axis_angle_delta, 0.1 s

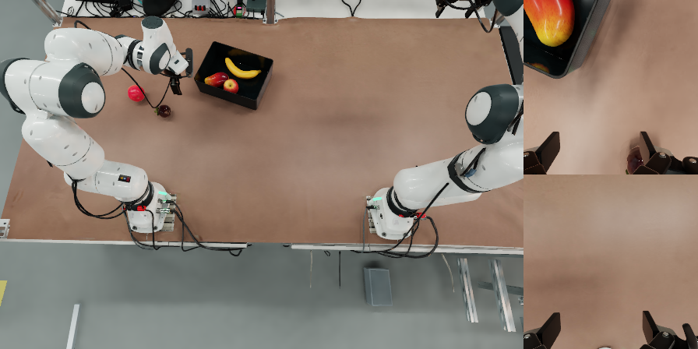R 526 -570 482, -7 -2 -100, -4 -100 2, 89. L 499 420 115, -3 4 -100, -99 -11 2, 85. Camera -206 13 1176, 27 2 -96, 3 -100 -1

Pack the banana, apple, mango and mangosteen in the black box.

right gripper: 8.9
left position: -7.1 7.3 -0.4; rotation: 0.12 -0.12 -0.99 8.3; gripper: 8.5
